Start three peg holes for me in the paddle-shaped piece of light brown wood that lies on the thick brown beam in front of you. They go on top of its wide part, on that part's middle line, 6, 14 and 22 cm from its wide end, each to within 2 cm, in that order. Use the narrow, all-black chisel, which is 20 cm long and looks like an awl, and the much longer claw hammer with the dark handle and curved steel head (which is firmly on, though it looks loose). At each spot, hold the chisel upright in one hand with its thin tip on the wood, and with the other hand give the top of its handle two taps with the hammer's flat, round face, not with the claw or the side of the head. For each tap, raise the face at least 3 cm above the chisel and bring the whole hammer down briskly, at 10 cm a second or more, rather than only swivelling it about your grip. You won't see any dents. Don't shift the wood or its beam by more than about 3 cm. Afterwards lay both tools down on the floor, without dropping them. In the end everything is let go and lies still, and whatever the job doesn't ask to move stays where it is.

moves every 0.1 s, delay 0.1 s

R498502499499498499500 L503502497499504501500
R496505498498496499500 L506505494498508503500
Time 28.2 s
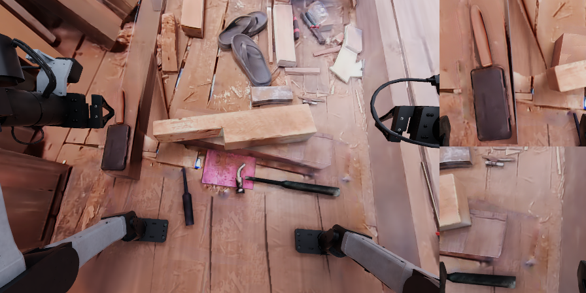C570 R599600298503586550600500494098 L422603309503588548600500493098

R491511495496491498500 L513510487497519506500
R486517492494486496500 L520514481497528509500
R481520489493480495500 L526515474497537512500
R479520487493478494500 L529514470498543513500
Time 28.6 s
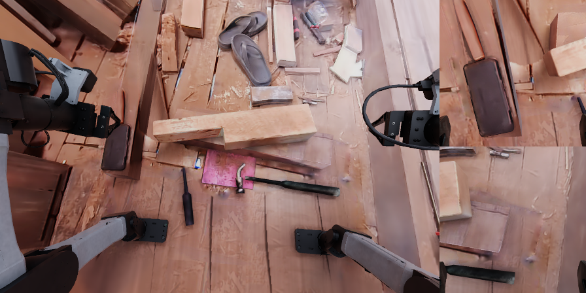C570 R596606297500590545600498505098 L427609304506591540596506472098

R478519486494476493495 L529515470498546513494
R478520486494475493495 L528517470499547514494
R479520486494475493495 L528518471499547514495
R480520486494476493500 L526518470499547514500
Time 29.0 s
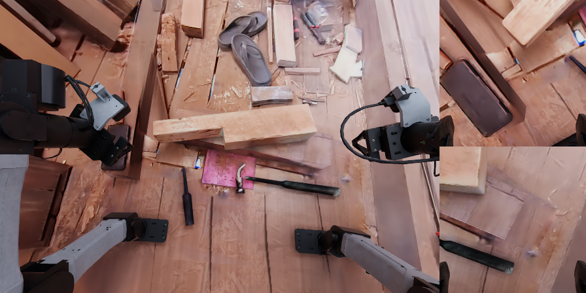C570 R589613293495593536596494529093 L437615295512594531571513431092

R480520486494476493500 L524517470500547514500
R480520486494476493500 L522518470500547514500
R481520486494475494495 L521518470501546514495
R481520486494476494495 L520519471501545513495
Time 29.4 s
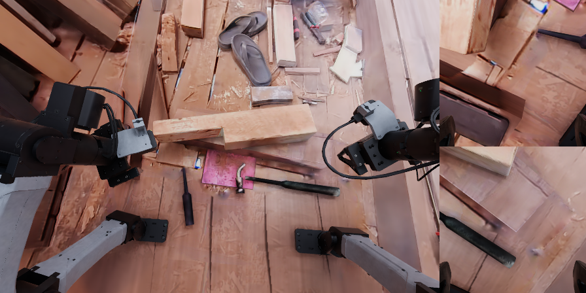C570 R582620289492596527585493552089 L446622285512597522527518405089

R481520486494475494500 L520519471501545513500
R481520486495475494500 L519518472502545513500
R482520487495476494500 L519518473502544512500
R483520488496476494500 L519518474503544512500
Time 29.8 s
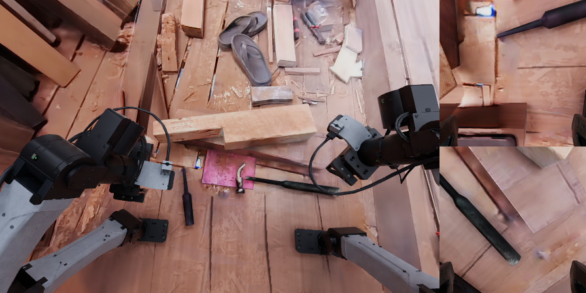C570 R576628284492598516569494572087 L453629274508599514476516404087

R483520489496476494494 L519518475503543511494
R483521489496476494494 L520519476504543511494
R483521489495476495495 L521519476504543510495
R483522489495476495500 L522519477503543511500
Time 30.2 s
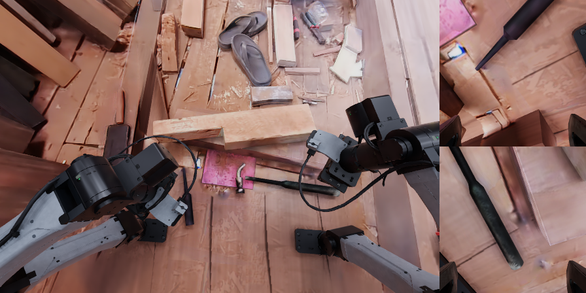C570 R570635281494599509549495587081 L461636265502599513432511427080

R483524490494476495500 L522521477503542511500
R483526490494476495500 L523523478503542511500
R486529491495480495500 L519526481503536509495
R489532492496483496500 L516529484503530507495
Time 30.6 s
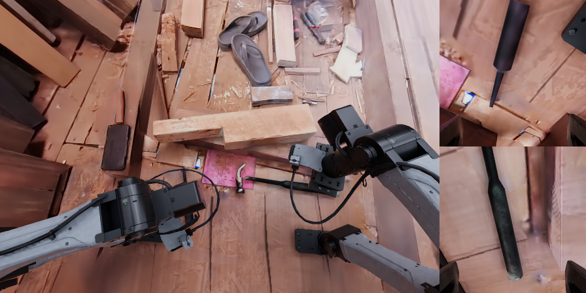C570 R564643278498600502526499596080 L469644257497599514407502464077

R494529494497488497500 L508527490502520505500
R497526495497492498500 L503523495502512503500
R499516496498495498500 L501514498501507502500
R499508497499497499500 L501506499501504501500
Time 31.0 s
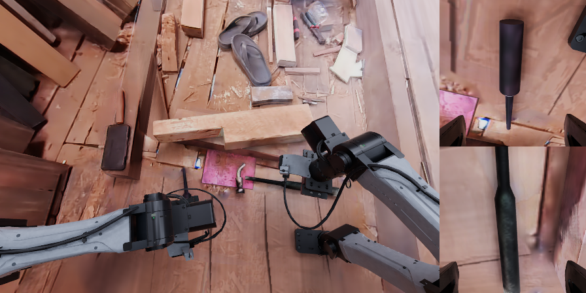C570 R563651276500600499518501598080 L470652254495599516402498479075

R499503499 L502502500501503500500
R499503499 L502501499
R499503499 L502501499
R499502498 L502501499
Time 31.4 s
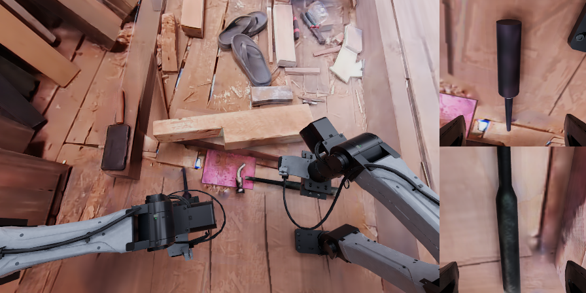C570 R563651276500600499518501598080 L470652254495598517402498480075

R499501499
hold
hold
hold
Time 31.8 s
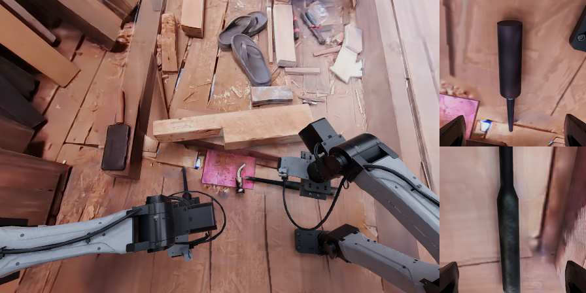C570 R563652276500600499516501599080 L471652254495598517402498482075

hold
R499512499 L501511500
R499523499 L501522499
R500538495499499499493 L499539498499501501500
R500548495498499499493 L498549498
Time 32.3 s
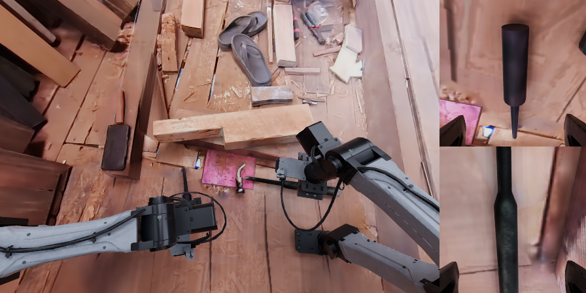C570 R562657277499600501515499599078 L472657254498598518402501482075

R501547493497500498484 L495547498499501503485
R502541493497500498487 L493540498499500503485
R502528496498501499494 L495529498500500502493
R502521497 L496521499
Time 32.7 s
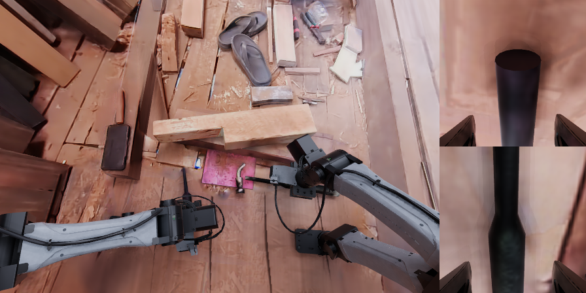C570 R562674275500600500514500599061 L471674254497598517401500483060

R501513498 L498513499
R501509498 L498508500
R501504499499501500460 L499504500499499501460
R501502500499501500460 L499502500499499501460
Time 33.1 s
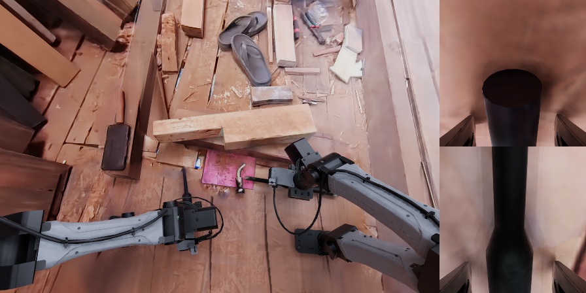C570 R562677275501600499514501599040 L471678254496598517401499484039

R501501500499501500461 L500501500500499501461
R501501500499501500473 L500500500500499501471
R501501500499501500473 L499500500500499501471
R501501500499501500473 L500500500499499500471
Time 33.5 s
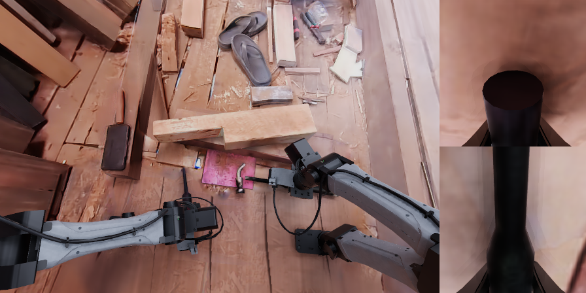C570 R562677275501600499514501599028 L471678254496598517401499484029

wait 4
R499496500 L500495500
R499490500 L500490500
R501474503502501501490 L508477500499497497490
R502458506506502502490 L519464501498494493490
R504438518517502506490 L539449502496487483490
R506422530526503510490 L551441503493480476490
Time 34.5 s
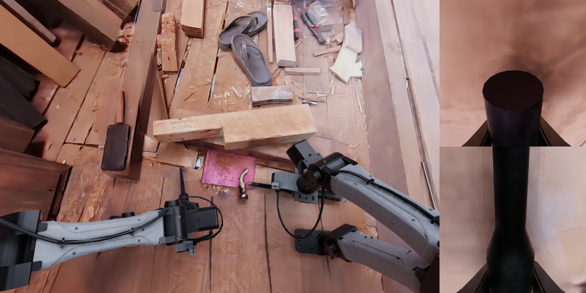C570 R565671270503600494515505599029 L472671253493599515402496481029

R512414533532503510490 L558434506490473471490
R518413530533503508490 L560431507487469469490
R523414529533503506490 L561428510484469468490
R527413529533503505490 L560426512483469469490
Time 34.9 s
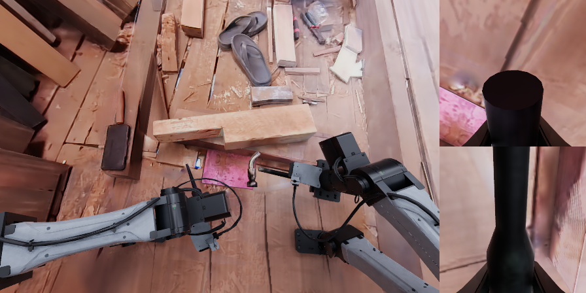C570 R570651276496598517521484597028 L488655256514599509411517458029

R528412531534502503490 L558426516481471470490
R527412530535501502490 L556427518480473471490
R526411529535501501490 L554427523479475471490
R526410528535501500490 L555425525479477470490
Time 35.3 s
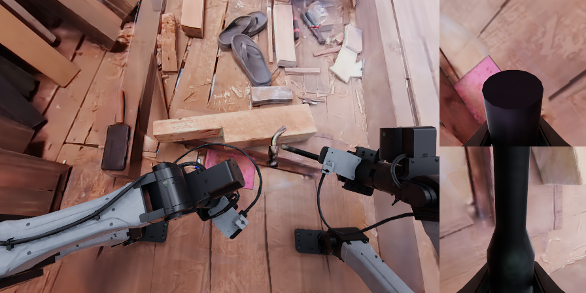C570 R583628285497589546529456585028 L507633264542591502438530427029

R525406530537501498490 L555424530479479470490
R524404529537501496490 L553424532479481470490
R522403527537502495490 L551426536479483470490
R522403526536503494490 L548427538479485470490
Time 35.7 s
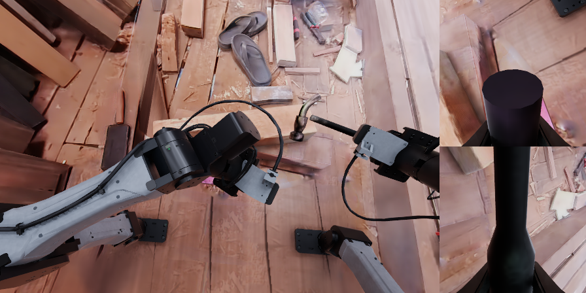C570 R594607296504571571532432566028 L525615278566575500466530411029

R520402524536504493490 L547430542479488470490
R518400521536505492490 L546432544479490470490
R513397518536507490490 L544438548479493471490
R511394514537509490490 L543442549480495472490
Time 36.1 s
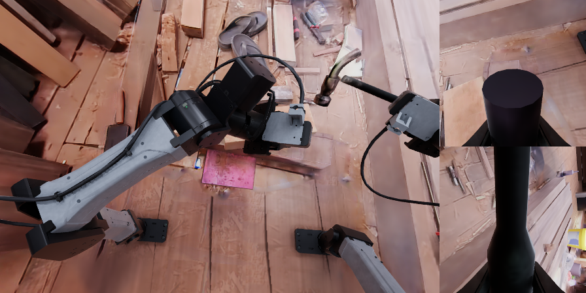C570 R602587307513547587529414542028 L543600296584553500487520403029

R509397508536512490490 L541450552481497473490
R505400503535513491490 L540456553482499474490
R502422496531512493490 L531471545484502478490
R502441490528511496490 L524483538486503482490
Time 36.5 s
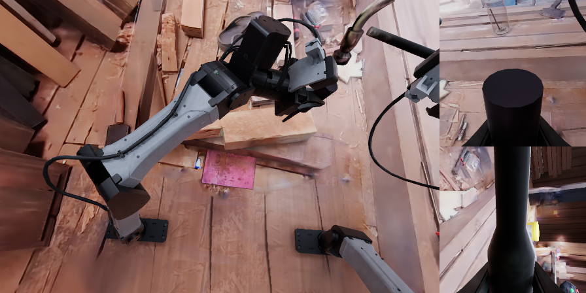C570 R603570315522523595522404518028 L557594315595533499496508400029

R503474483520509499490 L512494522490504487490
R503505480513507501490 L504498511494504490490
R501513480511505501490 L497495500497503493490
R499506481512503501490 L493499497498503496490
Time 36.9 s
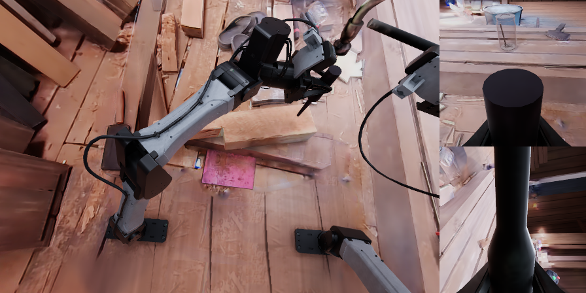C570 R604573317529513595519402508028 L564599324598521496496499400029

R498492481514502501490 L492495497499502497490
R498480480515501501490 L492483498501501496490
R497471481516501501490 L491477498502501495490
R497466482515501501490 L491476498502501495490
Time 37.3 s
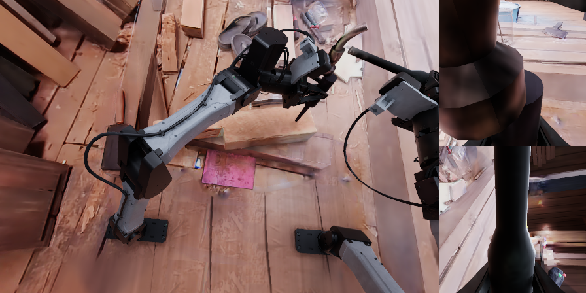C570 R604586316530515594519402509028 L565604324598521494495496400029

R497463484515501501490 L491477498502501496490
R498461484515501501490 L491477498502501496490
R498461485514501501490 L491477498502501496490
R498461485514501501490 L492478498502500496490
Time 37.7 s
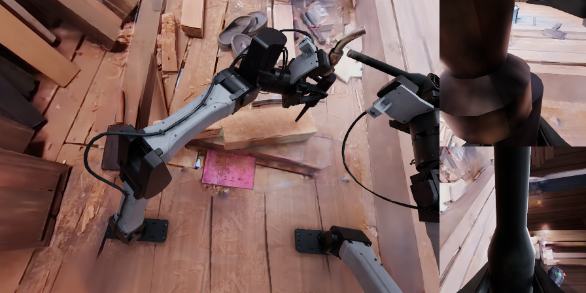C570 R604586316530514594519402508028 L564604324598521493494495400029

R498461485514501501490 L494478497503500497490
R498461485514501500490 L496480497503500497490
R498465487512500500490 L498484497503500497490
R498474491508500501490 L500492499
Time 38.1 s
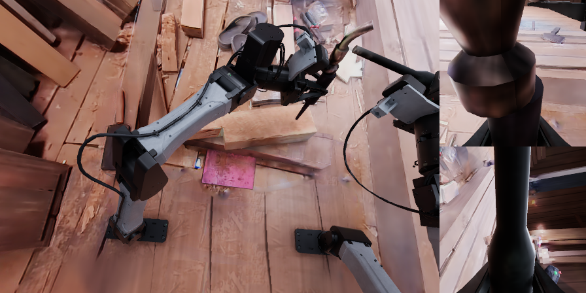C570 R604581313531506595519402500028 L562599323598518494494497400029

R499484496505500501490
R499487499504500500490 L502505502
R499488499 L502505502
R499490499 L502505502
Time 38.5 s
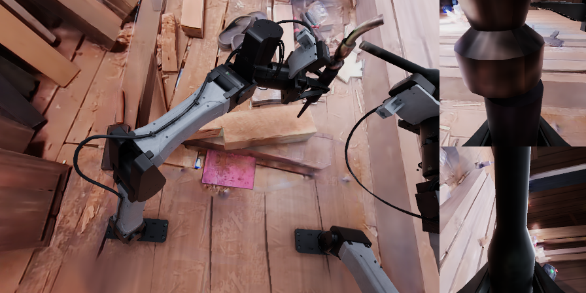C570 R604579312531504595520402498028 L562598323598517494494498400029

R500494499 L502505502
L502504502
L502504502
L502504502
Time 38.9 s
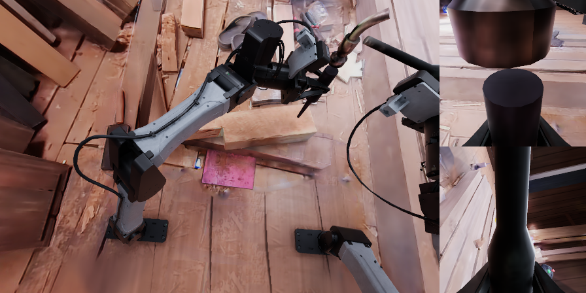C570 R604576312531502595519402495028 L562598323598517494494498400029

L502504502
L502504502
R501495500 L502509502
R502488500 L502515502
R502488500 L501521501
R502492501 L501530501497500503490
R502501502 L500532501496500505490
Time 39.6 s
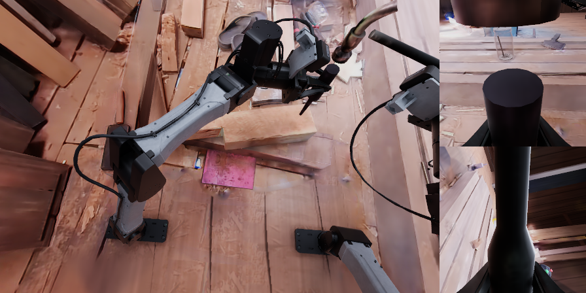C570 R604572311531500595519402493028 L563599323599515494494500400029

R501506503497500501490 L500527501496500505490
R502506503497500501490 L500526501496500505490
R502505503 L501528501496499505490
R502539502 L501528502496499505490
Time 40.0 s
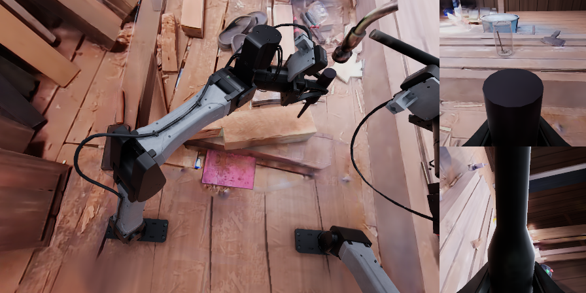C570 R604573312531502595519402495028 L563600323599516494494499400029

R501573501 L501526501496499505490
R500568500496500501490 L501522501497500504490
R500547503490499501490 L501522501497500504490
R500492502495499500490 L501522501497500504490
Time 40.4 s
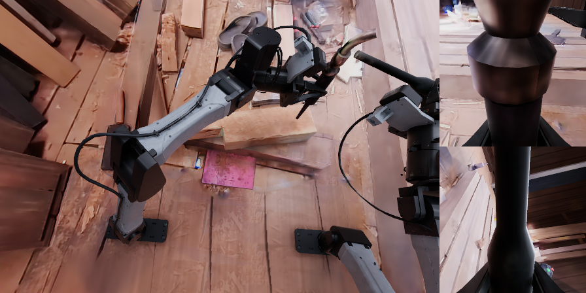C570 R604585312531499595520402493028 L563602324598517494495498400029

R500459500 L500519500497500503490
R500453500 L500517501498500503490
R500458498504500498490 L501513501
R500518498 L501510501
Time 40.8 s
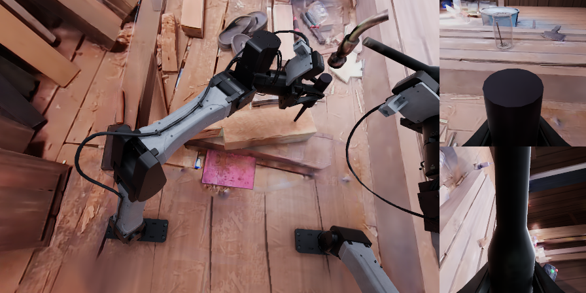C570 R604573312531500595520402494028 L562604324598518494495497400029

R500574502 L501509501
R500574503493500500490 L501509501
R501550504488500501490 L501509501
R500491502495500499490 L501509501
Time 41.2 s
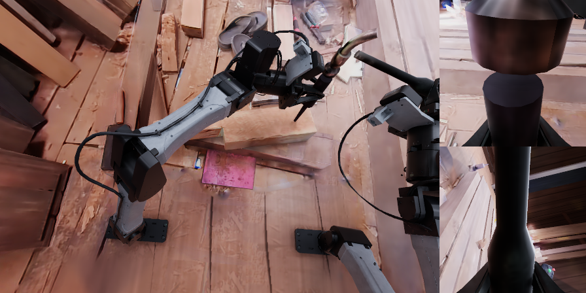C570 R604588312531503595521402496028 L562604324598518494495497400029

R500453499 L501509501
R500437499503500498490 L500488500500500500490
R500437497504500498490 L500468499501500499490
R500459498 L500458500
